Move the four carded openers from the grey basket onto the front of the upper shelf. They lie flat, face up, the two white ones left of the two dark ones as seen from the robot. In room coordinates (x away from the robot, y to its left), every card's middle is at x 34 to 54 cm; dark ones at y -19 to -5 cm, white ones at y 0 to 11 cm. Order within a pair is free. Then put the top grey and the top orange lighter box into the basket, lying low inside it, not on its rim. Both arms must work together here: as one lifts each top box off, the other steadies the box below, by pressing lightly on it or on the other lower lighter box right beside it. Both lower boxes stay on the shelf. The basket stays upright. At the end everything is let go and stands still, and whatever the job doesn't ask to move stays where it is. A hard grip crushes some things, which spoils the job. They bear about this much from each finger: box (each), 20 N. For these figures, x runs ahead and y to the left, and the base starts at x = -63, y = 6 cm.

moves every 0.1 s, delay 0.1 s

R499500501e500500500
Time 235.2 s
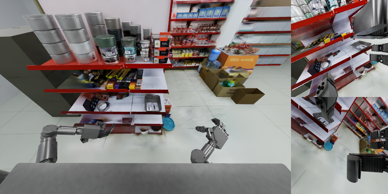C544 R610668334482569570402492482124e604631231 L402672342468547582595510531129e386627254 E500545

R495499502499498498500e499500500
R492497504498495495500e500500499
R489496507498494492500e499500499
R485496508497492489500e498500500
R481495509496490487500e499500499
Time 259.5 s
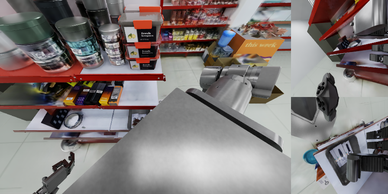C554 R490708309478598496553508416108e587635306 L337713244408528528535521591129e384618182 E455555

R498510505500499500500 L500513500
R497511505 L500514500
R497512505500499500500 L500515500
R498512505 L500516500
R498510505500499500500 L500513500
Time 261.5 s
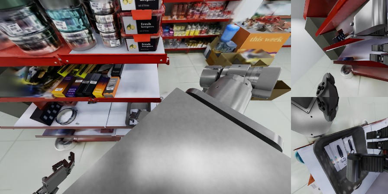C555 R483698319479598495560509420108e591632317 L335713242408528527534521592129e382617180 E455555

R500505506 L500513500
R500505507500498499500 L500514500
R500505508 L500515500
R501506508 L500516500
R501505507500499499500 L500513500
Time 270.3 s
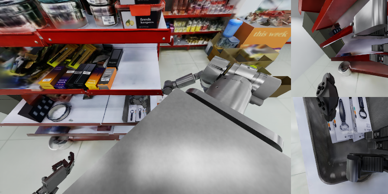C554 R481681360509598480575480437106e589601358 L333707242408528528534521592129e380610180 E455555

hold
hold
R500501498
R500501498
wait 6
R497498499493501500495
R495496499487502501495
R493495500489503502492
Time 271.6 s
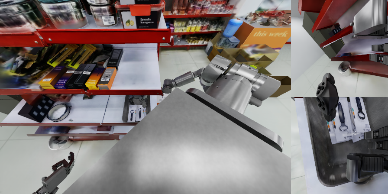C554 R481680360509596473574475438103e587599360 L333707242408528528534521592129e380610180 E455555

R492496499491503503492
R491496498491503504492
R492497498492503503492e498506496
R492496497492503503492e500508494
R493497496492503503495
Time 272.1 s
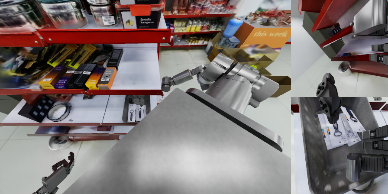C554 R476677360501590456572469438078e583597363 L333707242408528528534521592129e380610180 E455555

R492497495491504502492
R492497495491504502492
R492497495492503502492
R492498495493503502495
R491498494497505502492
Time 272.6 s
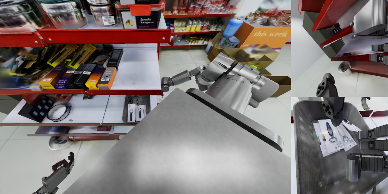C554 R472675358493582444570463438057e582600361 L333707242408528528534521592129e380610180 E455555

R492499493500506502495
R495500489500508504492
R498502487501509506495e516532459
R500502484503511505493
R501501482506513503495
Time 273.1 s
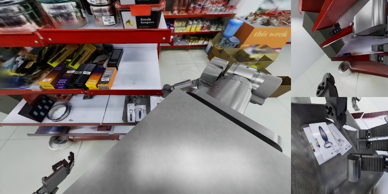C554 R468673356478584450563472427039e587611347 L333707243408528528534521592129e380610180 E455555

R501502484501510502500
R502502482500506498500
R502503478503506495500
R501503476502506495500
R500504474503507497500
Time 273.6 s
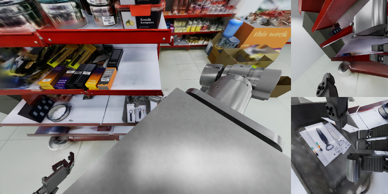C554 R470671353473589463549480415037e589624317 L333707243408528528534521592129e380610180 E455555

R499506470505508500500
R500508466506507500500
R500510468504505500500
R499512468505506500500
R498515463508508499500
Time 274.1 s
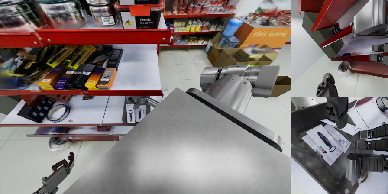C554 R471668349471593476536488408036e583627293 L333707243408528528534521591129e380610180 E455555

R500500500500500500500 B500500500
R500500500500500500500
R499507486505504500500
R499506487
R500499502
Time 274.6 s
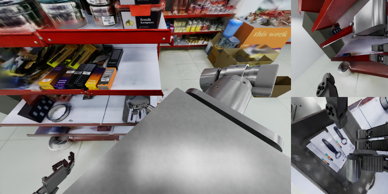C554 R470673341472594481533491406036e583626288 L334707243408528528534521592129e380610180 E455555

hold
hold
hold
R506503499502495499540
R511505498504491498540
R512505499504491498540
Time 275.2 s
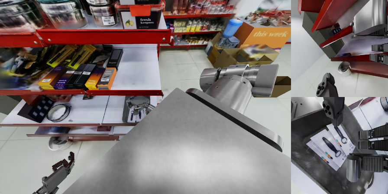C554 R472673341473595482537493407065e585626291 L334707243408528528534521592129e380610180 E455555

R511505499504491498536
R510505499504492498520
R509505499504493499505
R508504499503493499500
R508503500503494498500
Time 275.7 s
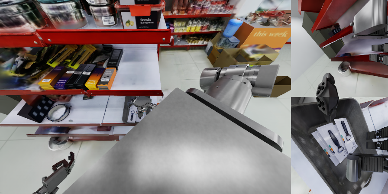C554 R477675340478596485550498414107e595624305 L334707243408528528534521592129e380610180 E455555

R507503500503495499500
R506503499502495499500e507495522
R506503499502495499500
R505503500502496500500
R504503500502497499500
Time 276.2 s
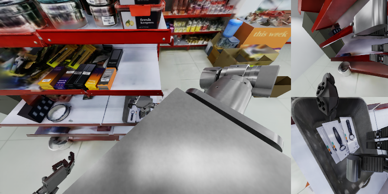C554 R480676340481597487558500419107e599621315 L334707243408528528534521592129e380610180 E455555

R503502500501497499500
R503501500501497500500
R504501500502497500500
R503502499
R503502500501498499500
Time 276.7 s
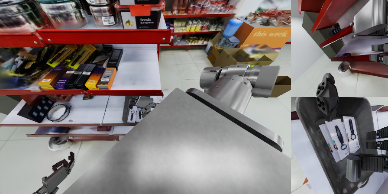C554 R482677339482598488563502422107e601619321 L334707243408528528534521592129e380610180 E455555

R503501500e501496512
R502502500501498500500
R502502500
R502501500501498499500
R502501499
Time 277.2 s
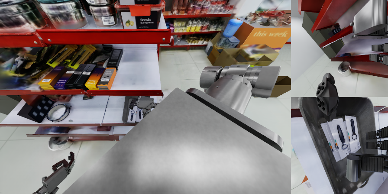C554 R483678339483598489565503424107e601618325 L334707243408528528534521592129e380610180 E455555

R502501500501498500500
R502501500
R502501500501498500500
R502502500
R502501500501498499500
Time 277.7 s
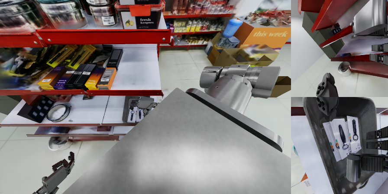C554 R484678339484598490568503427107e602617328 L334707243408528528534521592129e380610180 E455555

R502501500
hold
hold
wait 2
R500502506500500499500
R500504511500499498500
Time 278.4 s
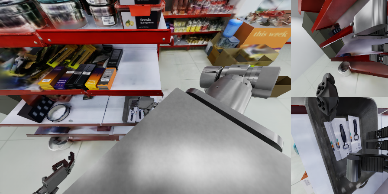C554 R485679339485598490569503428107e602616330 L334707243408528528534521592129e380610180 E455555

R500504513500499497500
R500504514499499497500
R500504512499499498500
R501504513500500497500
R500504514500500497500
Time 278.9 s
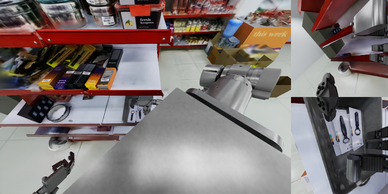C554 R485680346490599489570499429107e600614336 L334707243408528528534521592129e380610180 E455555

R500504513499499498500
R500504513499499497500
R500504513500499497500
R500503513500499497500
R500504514501499497500
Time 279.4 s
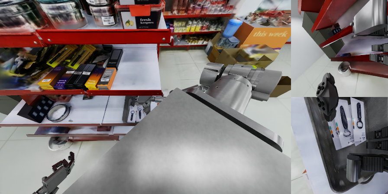C554 R485682353495599488571495430107e597611342 L334707243408528528534521592129e380610180 E455555

R500505513500499497500
R500504513500498496500
R499504514501498496500
R499504514500499497500
R500503509500499498500
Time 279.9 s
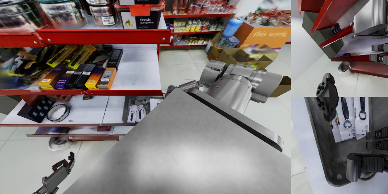C554 R485685360502599487572490432107e594608348 L334707243408528528534521592129e380610180 E455555

R500505504501499497500
R499508502501500496500
R499508500
R500506498
R500503496
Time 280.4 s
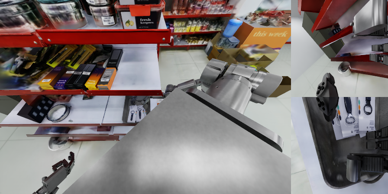C554 R485688361508599488572486432107e591608349 L334707243408528528534521592129e380610180 E455555

R500501494
R500501493
R500501493
R500500493
R500500493
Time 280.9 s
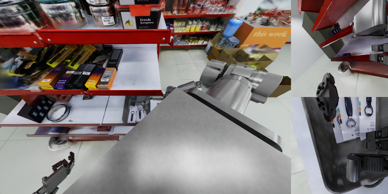C554 R485689359507599489573487432107e592610347 L334707243408528528534521592129e380610180 E455555

R500500495
R500500497
R500498498
R500496498
R500496498
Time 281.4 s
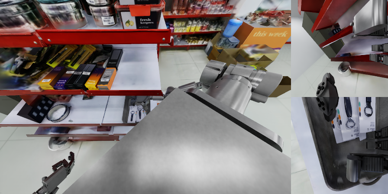C554 R485687358507599491572488432107e593610345 L334707243408528528534521592129e380610180 E455555

R500497499
R500496498
R500493498
R500493498498501501500
R500494497496502502500
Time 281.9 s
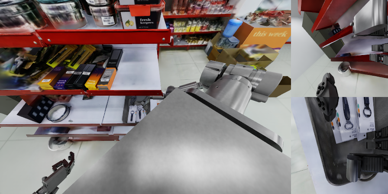C554 R484684358507599490572488432108e595610345 L334707243408528528534521592129e380610180 E455555

R500494498492502501500
R501494499489501500500
R501497500494500500500
Re498495507
hold
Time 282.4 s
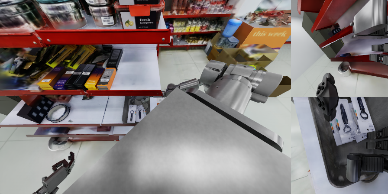C554 R485681357505598479571482432108e595606349 L334707243408528528534521592129e380610180 E455555

hold
hold
hold
R498498501493501500495
R495496502488502501495
R493495502490502502492
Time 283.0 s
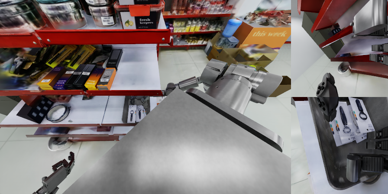C554 R484681358504596471570477433105e593604353 L334707243408528528534521592129e380610180 E455555

R492495501492502502495
R491495500492503503492
R492495499492504504492
R492495499492503503492
R493496498492503502492
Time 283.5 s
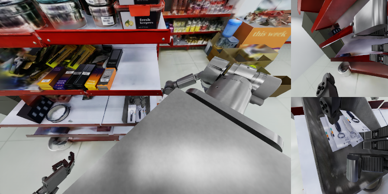C554 R479678357497589455568469434078e590602357 L334707243408528528534521592129e380610180 E455555

R492496498492503502492
R492497497491503502492
R492497497492505502492
R492497497492506502492
R492498495491508503492
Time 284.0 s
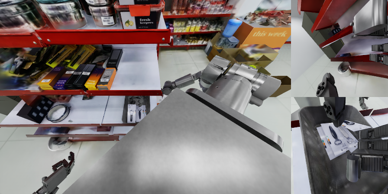C554 R475676355490581442565461435050e587603357 L334707243408528528534521592129e380610180 E455555

R492499495491510503495
R495500493494510504494
R498500491497509504495
R498501491497509504500
R498501491497509504500
